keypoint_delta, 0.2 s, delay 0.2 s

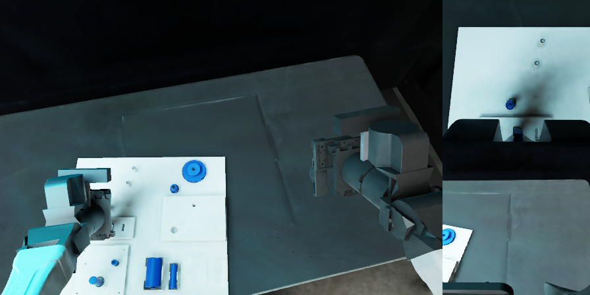R 215 576 242, -16 69 71, 98 1 21, 73. L -252 746 182, -1 86 51, 100 0 1, 10. Camera 794, 1 89 45, 100 -1 0

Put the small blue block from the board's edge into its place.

R500500500500500500500500500 L500514502491505490510505490
